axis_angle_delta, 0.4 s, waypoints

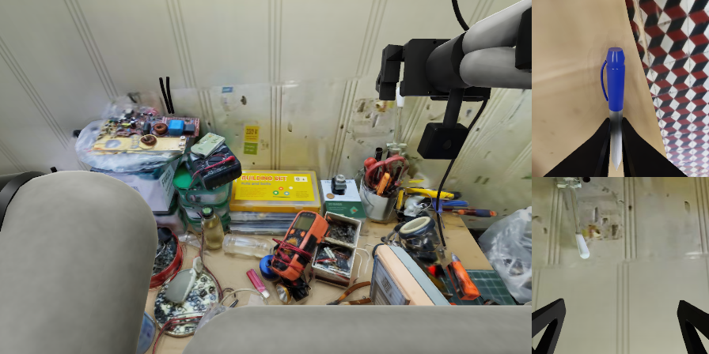R 448 -156 491, 79 -1 -62, 2 100 1, 89. L 47 366 14, 3 9 -100, -95 31 0, 9. Base. Camera 64 62 681, 70 1 -72, 0 -100 -1

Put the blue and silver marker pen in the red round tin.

left position: 0.2 0.0 0.2; gripper: 0.0
base: 0.0 0.0 0.0
